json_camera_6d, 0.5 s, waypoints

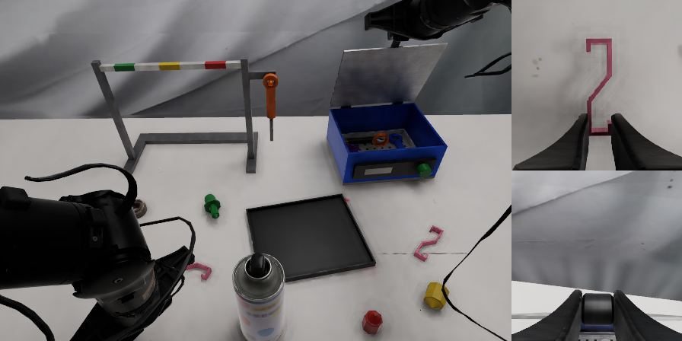R 240 -232 561, -3 -13 99, 100 -8 2, 22. L -148 189 440, -15 60 78, 66 -53 53, 17. Camera 480, -5 -73 -68
{"right": {"position": [0.240, -0.232, 0.561], "rotation": [-0.075, -0.989, -0.131, 0.997, -0.078, 0.016], "gripper": 0.022}, "left": {"position": [-0.148, 0.189, 0.440], "rotation": [-0.738, -0.595, 0.318, 0.658, -0.532, 0.533], "gripper": 0.017}}

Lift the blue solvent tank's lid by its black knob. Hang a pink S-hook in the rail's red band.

{"right": {"position": [0.235, -0.273, 0.593], "rotation": [-0.066, -0.963, -0.261, 0.997, -0.074, 0.020], "gripper": 0.011}, "left": {"position": [-0.148, 0.190, 0.440], "rotation": [-0.738, -0.595, 0.318, 0.658, -0.532, 0.533], "gripper": 0.008}}
